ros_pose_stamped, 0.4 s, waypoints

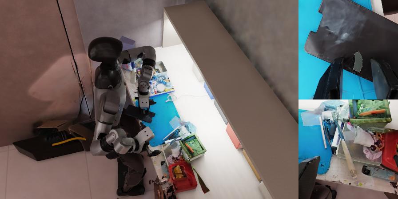R 172 -273 153, 74 32 -59, 39 -92 0, 81. L 145 6 17, -3 -31 -95, -100 5 1, 28. Camera 101 -850 1196, 5 62 -78, 100 -8 0
right_pose: {position: {x: 0.1724, y: -0.2732, z: 0.1527}, orientation: {x: -0.874, y: -0.176, z: -0.444, w: 0.091}}
right_gripper: {position: 0.0814}
left_pose: {position: {x: 0.1448, y: 0.0055, z: 0.0169}, orientation: {x: 0.680, y: -0.716, z: 0.106, w: 0.120}}
left_gripper: {position: 0.0278}

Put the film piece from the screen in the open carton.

right_pose: {position: {x: 0.1724, y: -0.2733, z: 0.1528}, orientation: {x: -0.874, y: -0.177, z: -0.444, w: 0.090}}
left_pose: {position: {x: 0.1419, y: 0.0070, z: 0.0128}, orientation: {x: 0.680, y: -0.715, z: 0.103, w: 0.122}}
left_gripper: {position: 0.0000}
